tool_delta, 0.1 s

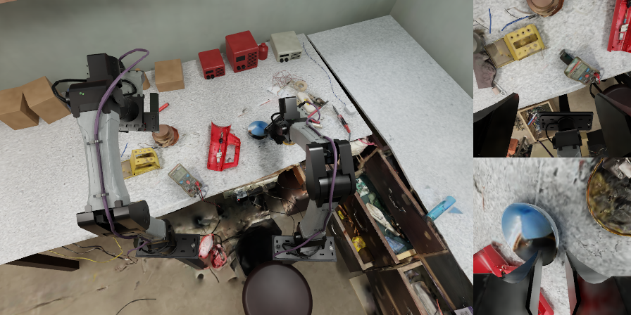R 117 865 552, -13 82 55, 66 49 -57, 26. L -282 614 415, 1 88 47, 100 0 -3, 87. Camera 913, -1 89 46, 100 1 0

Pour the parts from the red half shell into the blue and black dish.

R486489453502506488509 L500500500
